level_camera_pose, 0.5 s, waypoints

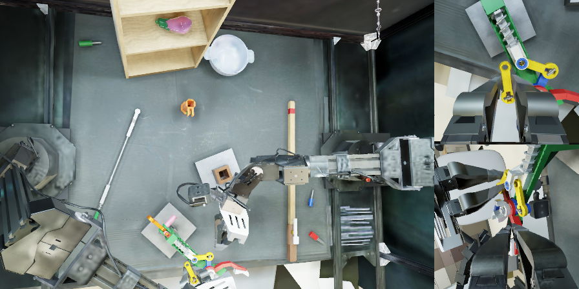R 181 671 -192, -27 49 -83, 15 87 46, 0. L 120 698 -258, -5 99 12, 94 1 34, 11. Camera 850, 25 96 7, 97 -26 0
R545668202473549417515587546000 L530675186495599512594501534011

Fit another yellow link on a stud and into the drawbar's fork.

R545668202473548417515588546000 L531675187499599512600500504000
